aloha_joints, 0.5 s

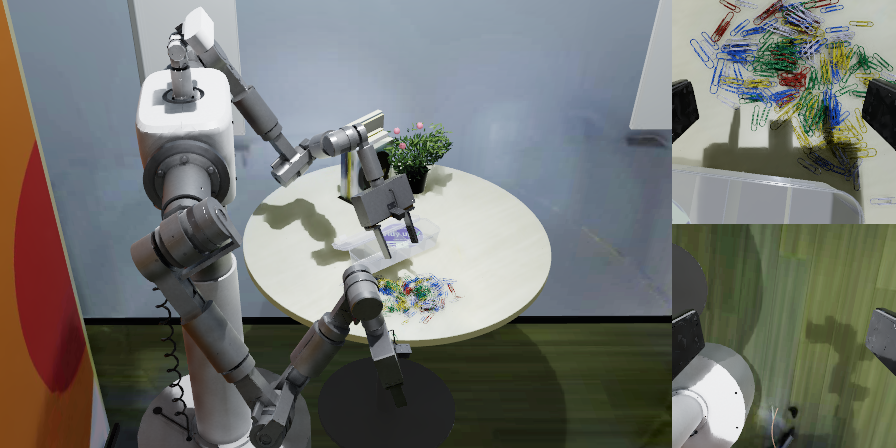R joints 122 -71 -82 -115 22 131 1, 403 -423 84, 28 1 -96, 1 -100 0, 94. L joints -122 -94 150 -105 -21 92 -15, 509 27 117, 29 -43 -85, -83 -56 0, 94. Camera 114 -1554 1297, 12 82 -56, 99 -14 0
[-2.130, -1.636, 2.619, -1.836, -0.372, 1.600, -0.263, 1.00, 2.124, -1.246, -1.431, -2.008, 0.376, 2.295, 0.018, 1.00]

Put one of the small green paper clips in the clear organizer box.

[-2.175, -1.811, 2.474, -1.484, -0.275, 1.724, -0.045, 1.00, 2.116, -1.245, -1.429, -2.016, 0.378, 2.294, 0.019, 1.00]
